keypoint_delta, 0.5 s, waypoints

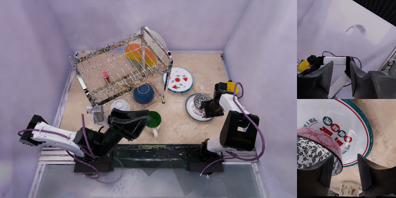R 340 908 417, 7 99 14, 17 13 -98, 49. L -10 495 220, 64 -56 53, 15 -58 -80, 35. Camera 955, 0 87 49, 100 0 0

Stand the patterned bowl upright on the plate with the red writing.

R497454494499498506500501497 L500500500501498496499503504
